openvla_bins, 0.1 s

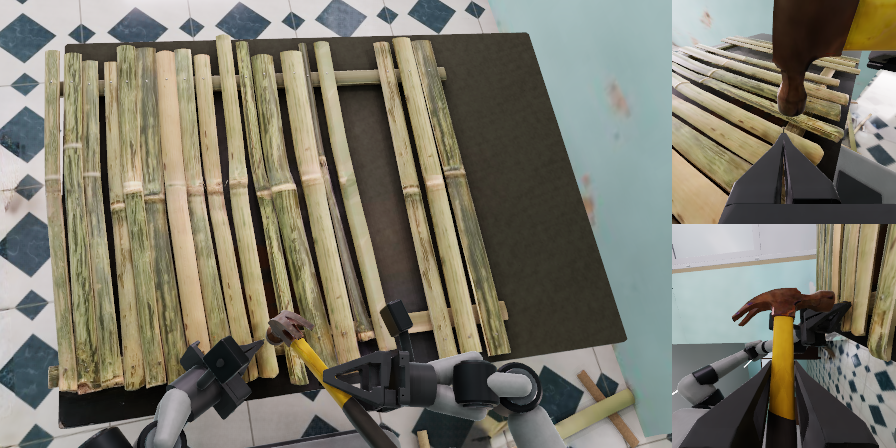R -8 198 717, -97 -12 -19, -22 40 89, 26. L -116 178 809, 63 -39 67, 65 74 -17, 0. Camera 870, 16 -35 -92

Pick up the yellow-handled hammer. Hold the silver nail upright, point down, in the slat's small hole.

128 128 128 128 128 128 0 128 128 129 128 128 128 0
